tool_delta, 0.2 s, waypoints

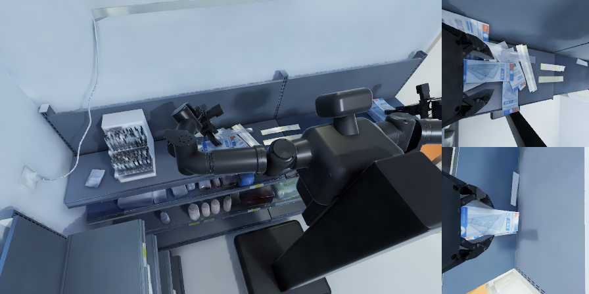R 996 919 966, -20 72 67, 96 0 29, 75. L -11 954 776, 49 87 10, 24 -3 -97, 86. Camera 1027, 0 80 60, 100 0 0

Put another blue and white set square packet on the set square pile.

R501503505500500500488 L495497512500501499501
